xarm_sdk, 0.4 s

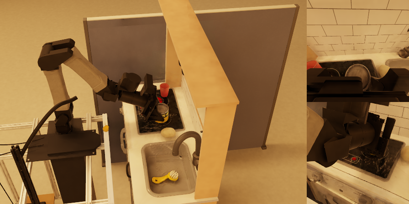R 406 -32 95, 91 -8 -40, -8 -100 1, 61. Camera 229 -1079 1074, 11 75 -65, 99 -14 0
arm.set_servo_cartesian([406.2, -32.4, 95.4, 179.0, -66.5, -3.8])
arm.set_gripper_position(703)

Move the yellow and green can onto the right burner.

arm.set_servo_cartesian([404.1, -32.1, 93.3, 179.0, -66.4, -3.4])
arm.set_gripper_position(410)
